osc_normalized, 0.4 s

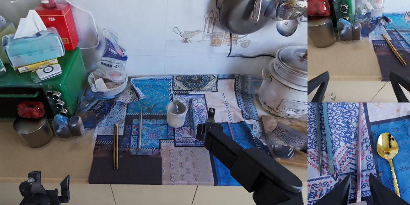R 631 -255 25, 48 -9 -88, -18 -98 0, 30. L 369 322 126, 94 -1 -35, 0 -100 2, 99. Camera -2 -21 872, 70 1 -71, 1 -100 1

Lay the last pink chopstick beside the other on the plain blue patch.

[0.001, -0.001, -0.062, 0.000, 0.000, 0.000, 0.37, 0.000, 0.000, 0.000, 0.000, 0.000, 0.000, -0.99]
